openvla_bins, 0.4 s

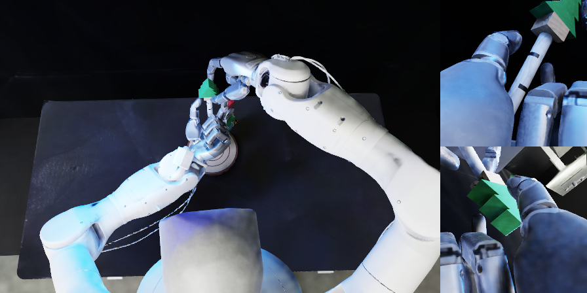R -13 -137 930, -50 36 79, 11 93 -36, 43, tips -50 -68 203, -48 -122 203, -26 -75 100, -5 -78 94, 13 -85 83. L -28 -116 986, -6 -78 -62, 99 -11 5, 37, tips -46 73 197, -45 118 198, -25 76 99, -4 79 94, 15 84 84. Camera 1231, -1 -36 -93

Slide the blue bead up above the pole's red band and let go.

130 127 125 128 128 128 121 128 128 128 128 128 128 128 128 128 128 128 128 128 128 128 128 128 128 128 128 128 105 128 128 128 128 128 128 128 128 128 128 128 128 128 128 128
